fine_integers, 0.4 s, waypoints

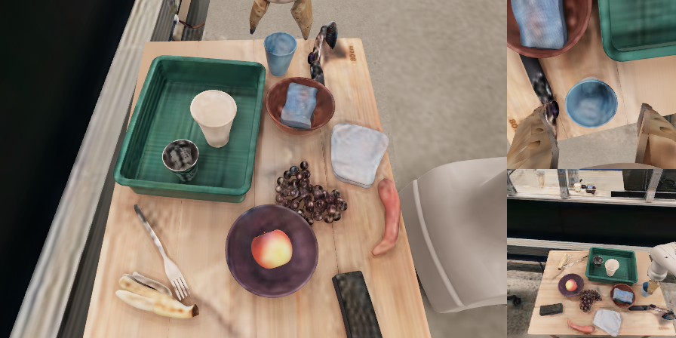R 514 -380 120, 0 0 -100, 95 -32 0, 103. Camera 628 215 623, -4 -46 -89, -100 9 0
51377,-37981,12040,25529,18251,57,10303

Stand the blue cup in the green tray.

51303,-38500,7063,25595,18244,16,10384
